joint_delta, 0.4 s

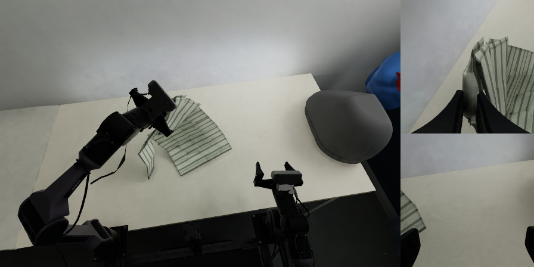R joints -10 0 0 3 22 3, 175 -310 198, 95 -4 -30, -6 -100 -7, 100. L joints -51 82 -92 23 54 10, 323 52 405, 73 -37 -57, -66 -58 -48, 11. Camera -121 -36 968, 51 -3 -86, -8 -100 -2

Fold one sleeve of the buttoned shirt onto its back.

L521696395512513560489
